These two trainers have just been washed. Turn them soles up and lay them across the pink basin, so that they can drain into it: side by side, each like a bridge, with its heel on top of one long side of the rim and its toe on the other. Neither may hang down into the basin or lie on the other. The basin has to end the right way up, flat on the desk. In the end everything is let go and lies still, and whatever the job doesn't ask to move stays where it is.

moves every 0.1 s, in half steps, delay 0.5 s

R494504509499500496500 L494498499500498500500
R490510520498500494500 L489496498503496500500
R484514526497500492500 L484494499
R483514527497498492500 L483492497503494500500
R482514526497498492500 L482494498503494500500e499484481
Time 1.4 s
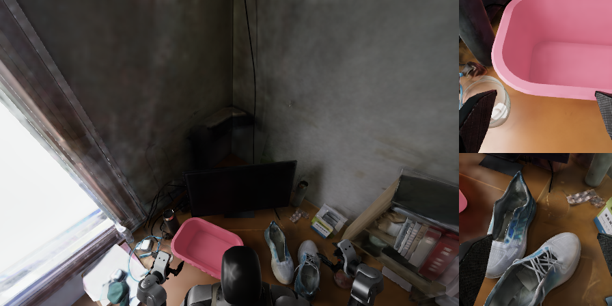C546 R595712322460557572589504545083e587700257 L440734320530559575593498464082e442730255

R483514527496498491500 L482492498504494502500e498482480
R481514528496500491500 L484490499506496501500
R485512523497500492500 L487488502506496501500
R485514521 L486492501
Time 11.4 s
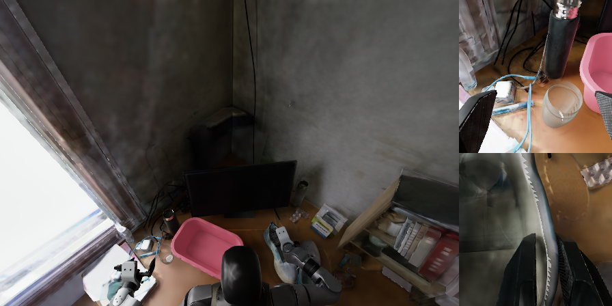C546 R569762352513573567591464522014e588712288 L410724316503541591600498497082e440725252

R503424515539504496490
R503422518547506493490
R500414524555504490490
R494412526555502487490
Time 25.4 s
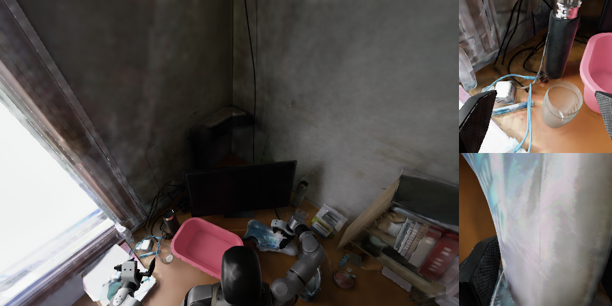C546 R564757343471593479537532587065e577694313 L410724316503541591600498497082e440725252

R479464525539490531490
R477462526539490531490
R476460525541490530490
R474458526543490528490
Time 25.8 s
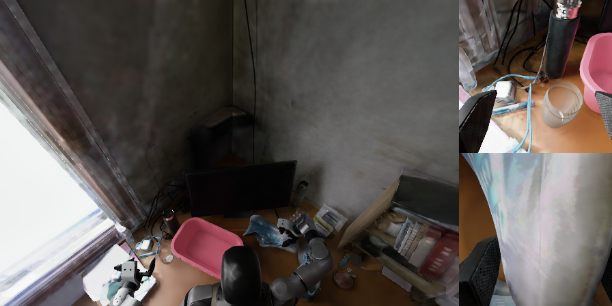C546 R565754346456590496533519593065e582693307 L410724316503541591600498497082e440725252

R470458524543490528490
R462456523543488528490
R460454524543488528490
R454452521543486528490
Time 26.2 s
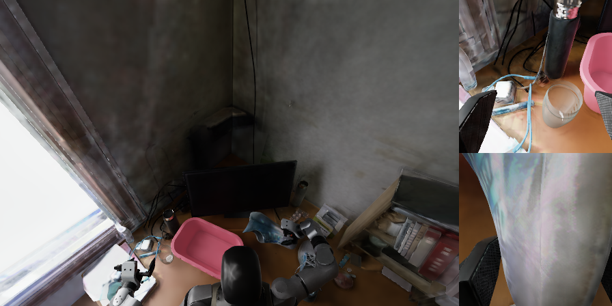C546 R562750348442580511526506596065e584694302 L410724316503541591600498497082e440725252

R450454519543484526490
R444454518542484524490
R443458514538484522490
R455464510532488517490
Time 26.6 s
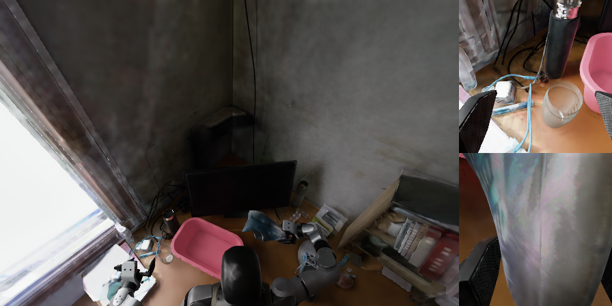C546 R557746351429567523520489597065e585696300 L410724316503541591600498497082e440725252

R463470507525490511490
R467472506521492509490
R472476506516492508490
R476478505515494507490
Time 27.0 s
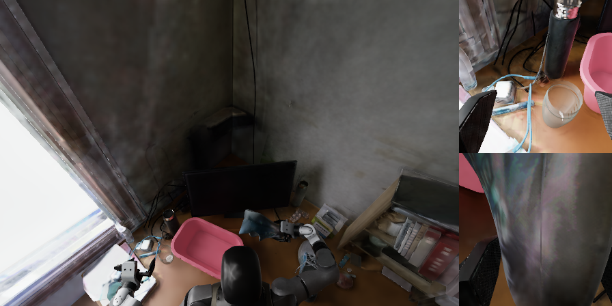C546 R548741353419551528515471595065e585698301 L410724316503541591600498497082e440725252

R481480504515496507490
R482480503512496506490
R482478503512494506490
R484480505512496506490
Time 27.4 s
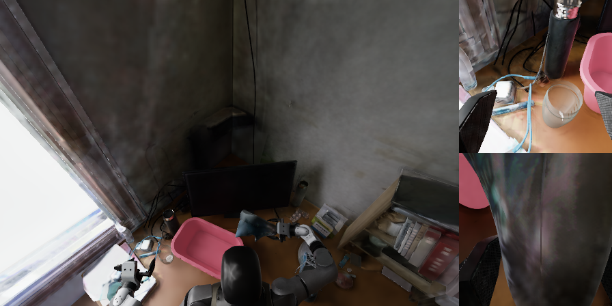C546 R543739354415544529512462592065e585699302 L410724316503541591600498497082e440725252

R484478505512496506490
R486480505509496506490
R490482503508498504490
R495482504508498504490
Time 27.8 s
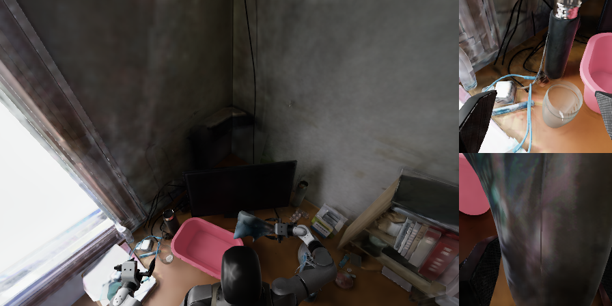C546 R540739354414542529510459590065e585700303 L410724316503541591600498497082e440725252

R498482504508500504490
R498482504506500505490
R497484502505500504490
R498486504
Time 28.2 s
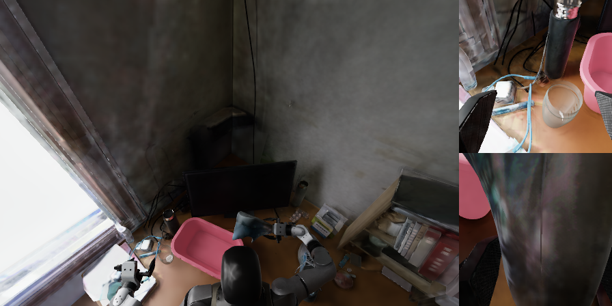C546 R538738354413540528509457590065e584700303 L410724316503541591600498497082e440725252

R500490503
R500494503
R498496501
hold
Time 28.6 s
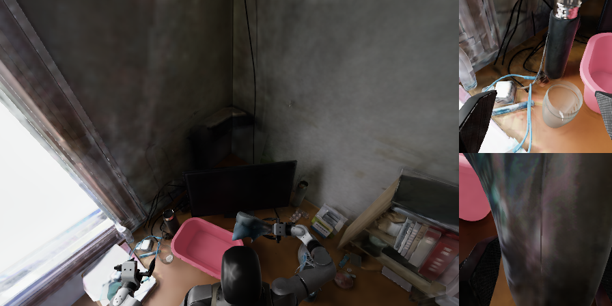C546 R538737354413539529509455589065e584700303 L410724316503541591600498497082e440725252

hold
hold
hold
R471490501510492497490
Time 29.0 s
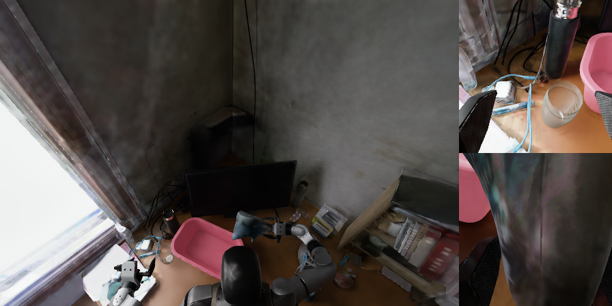C546 R538736355412538530510454588065e584700303 L410724316503541591600498497082e440725252

R443480499520486498490
R432482498524482495490
R426486494524482495490
R423486496527482493490
R433486496524482495490
R433488496525482494490
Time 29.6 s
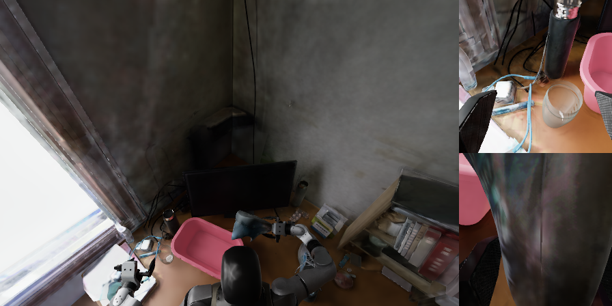C546 R534734356412536529507449586065e584700304 L410724316503541591600498497082e440725252

R430488499529482496490
R439490497525484497490
R438490496526484496490
R432488498529484496490
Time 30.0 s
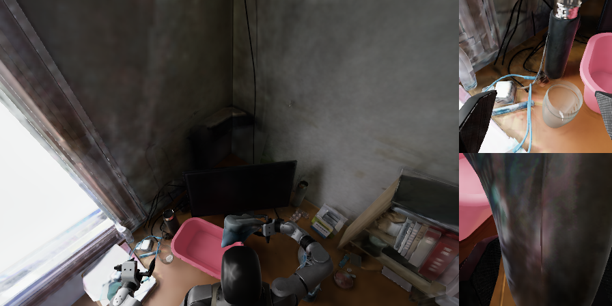C546 R521730355409534524496436577065e582699308 L410724316503541591600498497082e440725252

R439490497526486498490
R437492499528486497490
R432492502530486498490
R436492500528486497490
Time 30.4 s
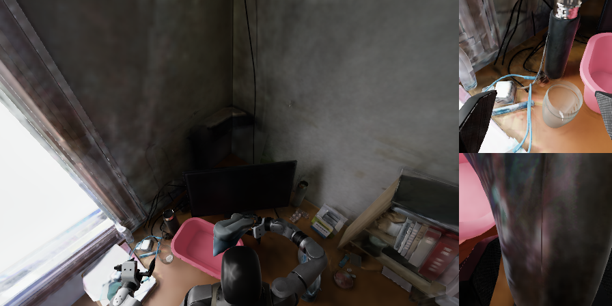C546 R511729355408533520488426566065e578700312 L410724316503541591600498497082e440725252

R438494503528490497490
R433496506529490496490
R424496503530490498490
R423496506528492497490
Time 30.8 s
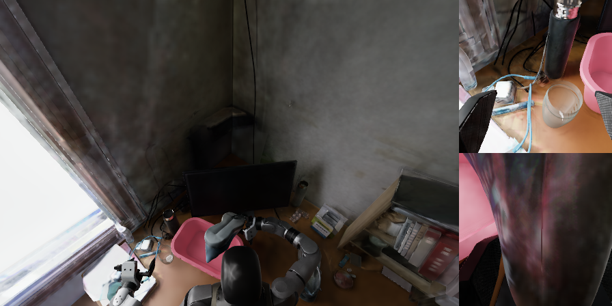C546 R498727353406531514481416551065e573701317 L410724316503541591600498497082e440725252

R423498509526496496490
R424498511526496496490
R447498511520498498490
R457500512515500497490
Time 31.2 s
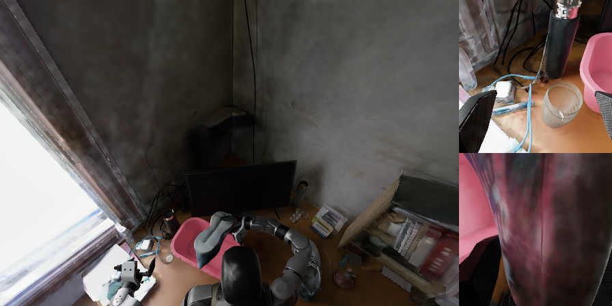C546 R485727352405530510475410536065e565702322 L410724316503541591600498497082e440725252

R461500514512504496490
R458500510512504496490
R466500507512502496490
R473500510510502497490
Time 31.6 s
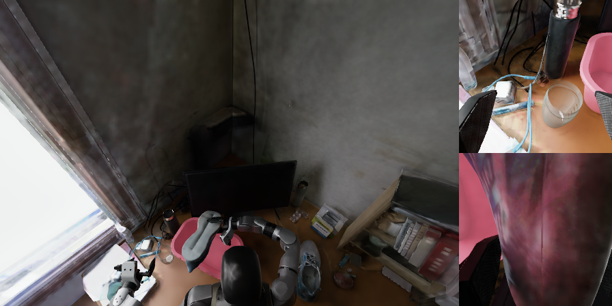C546 R472727351405530509472407522065e555703326 L410724316503541591600498497082e440725252

R477498509509502499490
R480498507507502500490
R483496507507502500490
R483496507507502500490
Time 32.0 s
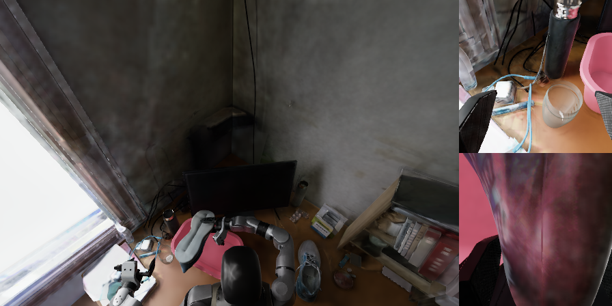C546 R466727352406532510470406517065e549703327 L410724316503541591600498497082e440725252

R482496506507502500490
R484496505507502500490
R488496504506502498490
R492496506
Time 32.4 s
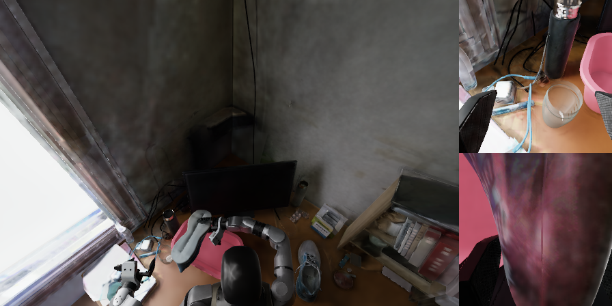C546 R463728352406533511469406515065e546703328 L410724316503541591600498497082e440725252

R494496505
R495498504
R496498501
R496496501
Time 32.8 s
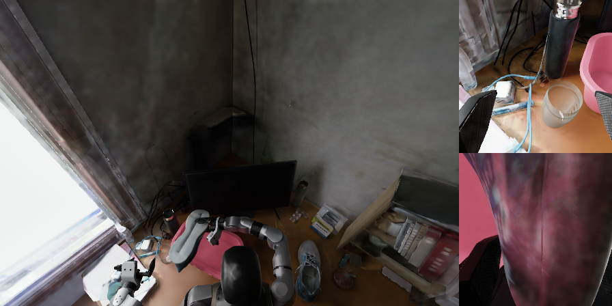C546 R461728353406533512469406513065e544703328 L410724316503541591600498497082e440725252

R497498502
hold
hold
hold
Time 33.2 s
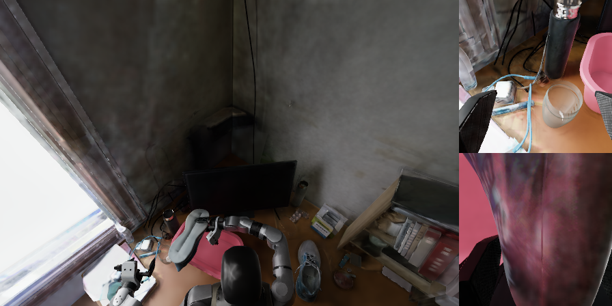C546 R460728353407533513468406513065e544703328 L410724316503541591600498497082e440725252

hold
R497524500498502501490
R494550502496504501490
R497550502496504501490
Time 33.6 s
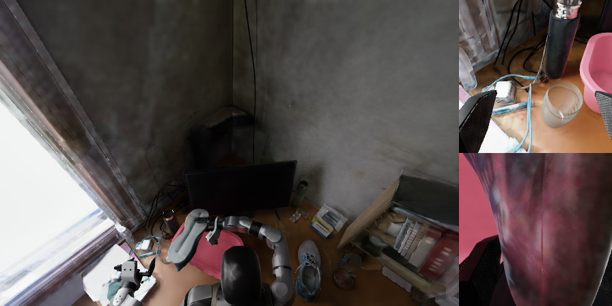C546 R460727353407533513468406512065e543703328 L410724316503541591600498497082e440725252

R504540505
R504518502498500501518
R500512497498498501518
R502508496497498500514
R502510496
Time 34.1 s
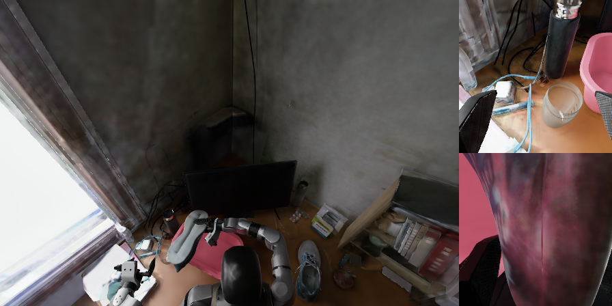C546 R459733353407533514468406514065e542705328 L410724316503541591600498497082e440725252

R501510494
R502510496
R502508496
R527494493
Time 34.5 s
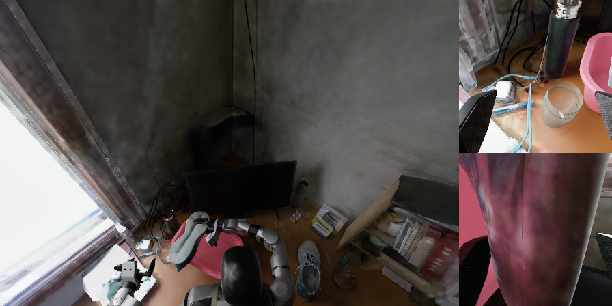C546 R459734354406532515470406513082e541706327 L410724316503541591600498497082e440725252

R553478489
R566466482
R566462479
R544468483
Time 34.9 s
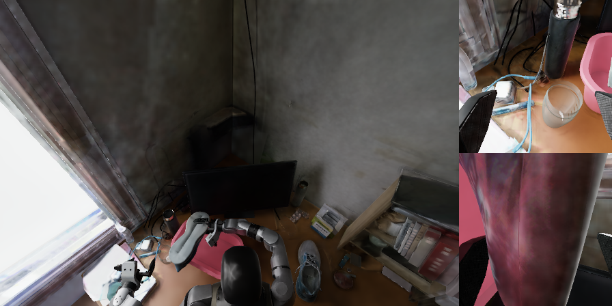C546 R459735354407533514469406514082e543706327 L410724316503541591600498497082e440725252

R550480481498496497500
R562488483496496491500
R563490481495496489500
R561500478494496485500
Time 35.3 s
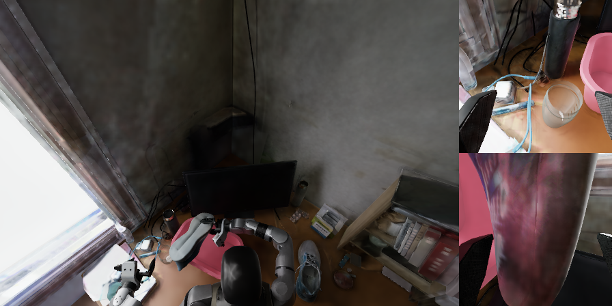C546 R471730353407533514469406514083e553703327 L410724316503541591600498497082e440725252

R567508476493498480500
R576514475492498476500
R551514478493498480500
R551514478493498480500
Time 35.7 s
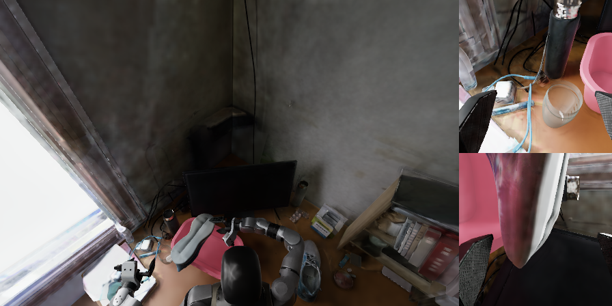C546 R482727351408537514465408516083e563699323 L410724316503541591600498497082e440725252

R562518477494500477500
R580520477494500475500
R554516479494498482500
R552518477494498482500
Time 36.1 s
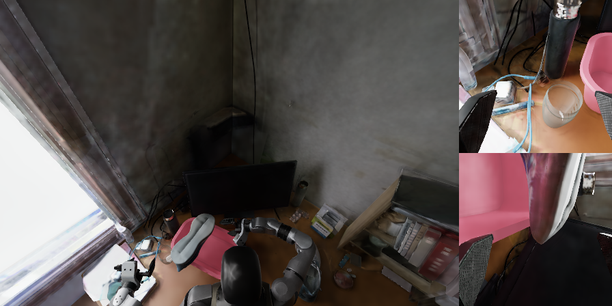C546 R494728348413548512455413519083e571695319 L410724316503541591600498497082e440725252

R561520475492500479500
R577522474492502476500
R554518479494500482500
R554520476494500482464
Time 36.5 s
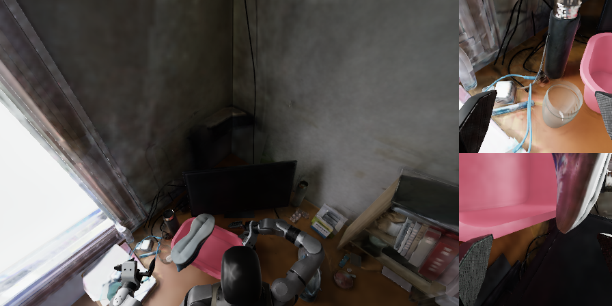C546 R505731345420558511444420521083e576692313 L410724316503541591600498497082e440725252

R563522471494500477464
R579526470493500473477
R557520476493498480495
R557522473493498480500
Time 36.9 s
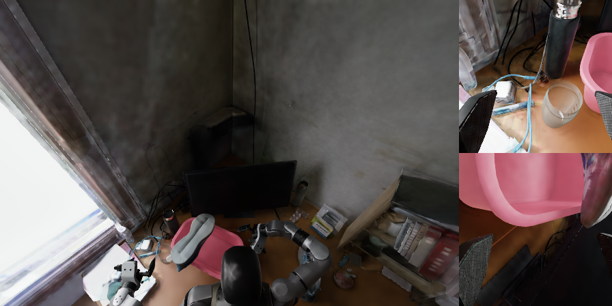C546 R516733342427567510436427524083e580690308 L410724316503541591600498497082e440725252

R569524472494500477500
R581526469493502473500
R557522473493500480500
R560522474492500479500
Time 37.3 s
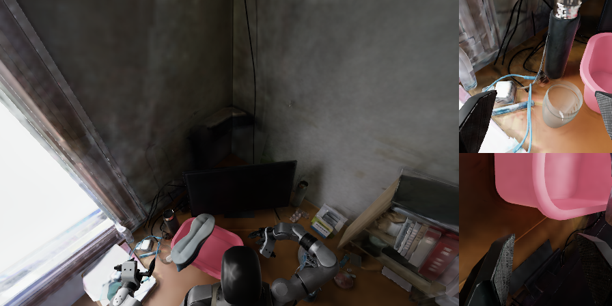C546 R526735337435576507428436525047e583688302 L410724316503541591600498497082e440725252

R569522470490500475500
R583524465489500471500
R561520471490500480500
R562520470492500479500
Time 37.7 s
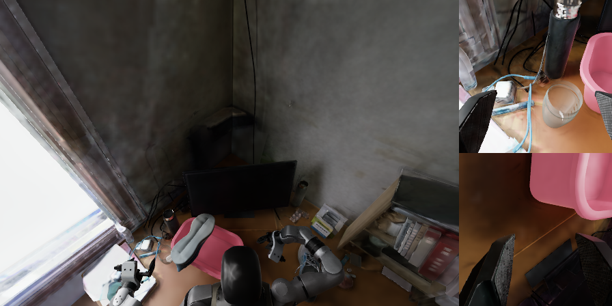C546 R537738333444583506421445526047e585687297 L410724316503541591600498497082e440725252

R571522466490500475500
R585524461488500469500
R562520470489500478500
R564518469488500477500
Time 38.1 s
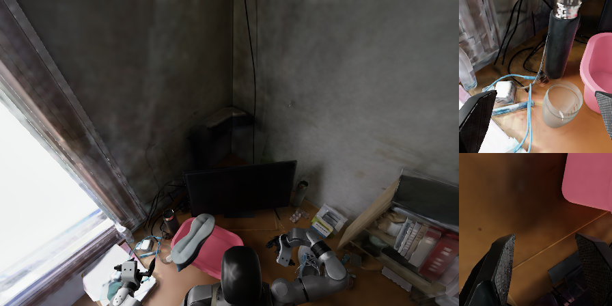C546 R548739328455590502414457526047e586686292 L410724316503541591600498497082e440725252

R573518464486500473500
R581518461486500471500
R563516467489500478500
R553514471489500481500
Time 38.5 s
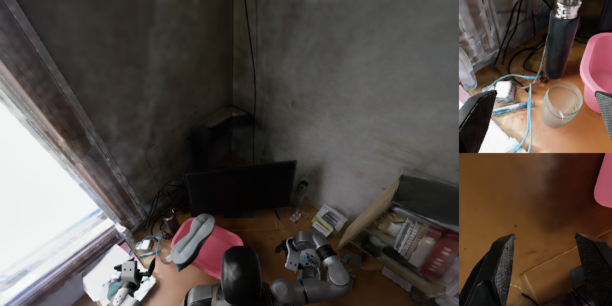C546 R558741324468595499408469526047e587686289 L410724316503541591600498497082e440725252

R548512475490502483500
R547512476490502483500
R541510475489502485500
R536510479491502487500
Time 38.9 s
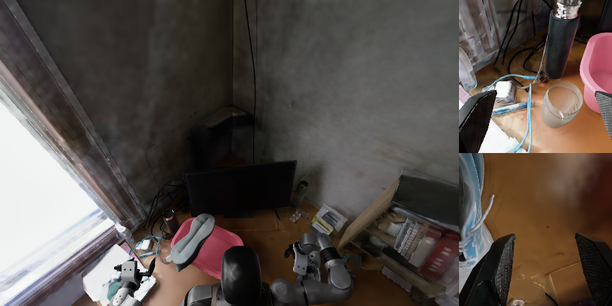C546 R569743319480598494405482525047e587685287 L410724316503541591600498497082e440725252

R530510481492502489500
R527510483492504489500
R524508482491504491500
R524508482491504491500
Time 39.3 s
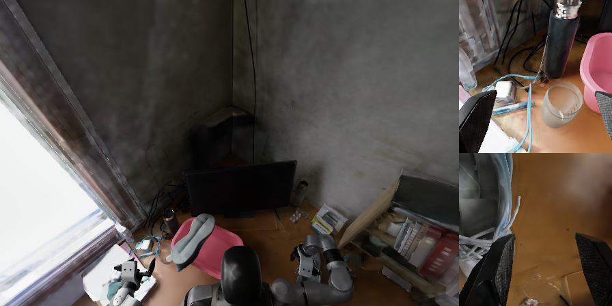C546 R575743317488599492403490524047e587685285 L410724316503541591600498497082e440725252

R524508482493504493500
R524508482493504493500
R518508484493504493500
R512508486494504495500
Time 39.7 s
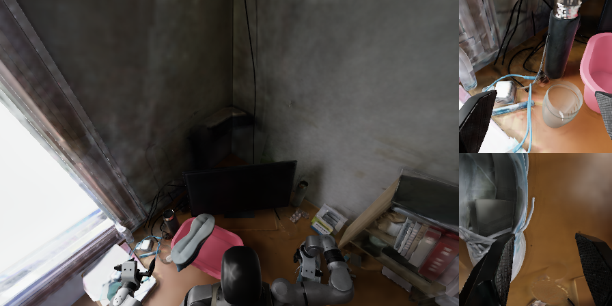C546 R578744316492599490403495524047e587685285 L410724316503541591600498497082e440725252

R511508487495504496500
R509508489495504496500
R511508487495504496500
R507504493
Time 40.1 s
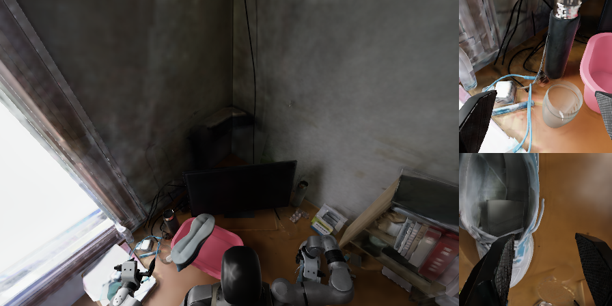C546 R580744315495599489403497523047e587685285 L410724316503541591600498497082e440725252

R504502495
hold
hold
hold
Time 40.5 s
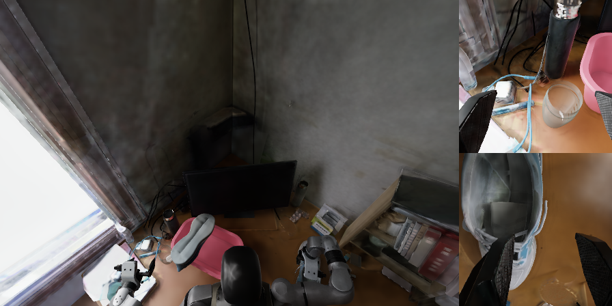C546 R581744314496599488403499524047e587685285 L410724316503541591600498497082e440725252

R500524493497500500500
R500548483494500499500
R503562483
R500562490
R501558494
R501554494
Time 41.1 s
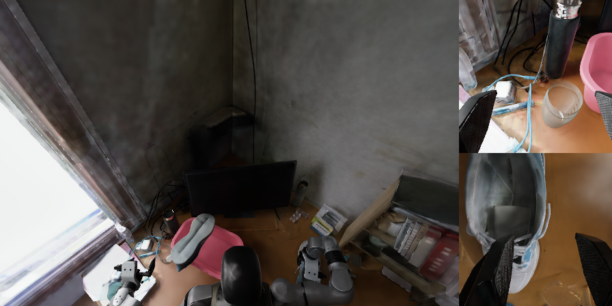C546 R581745313496599487403499526047e587686285 L410724316503541591600498497082e440725252

R501542494
R500532497
R500518500500498500460
R500508500500498500460
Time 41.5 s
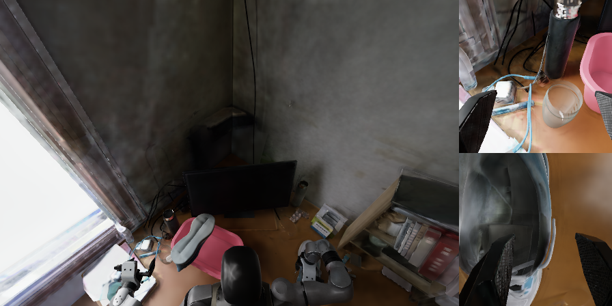C546 R581756310496599484403501525047e587686286 L410724316503541591600498497082e440725252

R502502499500500500468
R502502499500500500487
R503502498500500497489
R505502496500500497489
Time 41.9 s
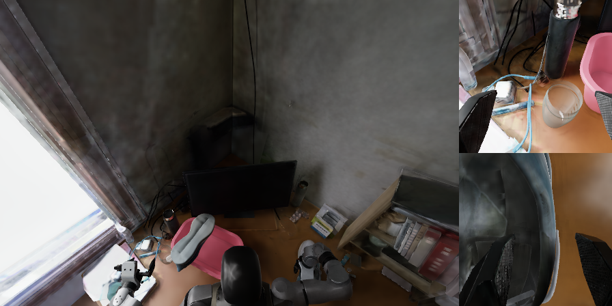C546 R581762310496599484403500525033e588688288 L410724316503541591600498497082e440725252

R505502496499500498489
R500478503501500502490
R493454507502500506490
R469438529511502522490
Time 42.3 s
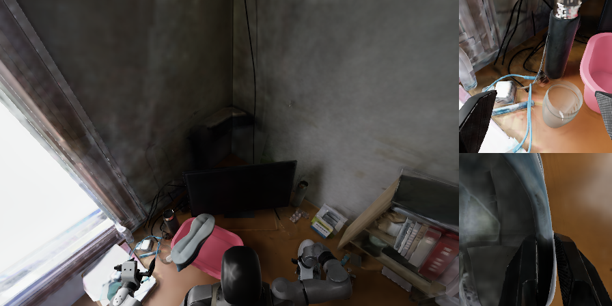C546 R580762310495599485403499525012e588688288 L410724316503541591600498497082e440725252

R444436555520504538490
R438440565524506544490
R438442567527506544490
R442448569527506544490
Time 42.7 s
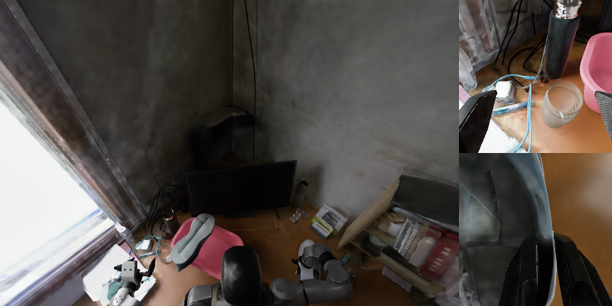C546 R581760309496599484403500525012e587687288 L410724316503541591600498497082e440725252

R443452571527508544490
R448456568530510545490
R452458567532510544490
R454464563533512543490
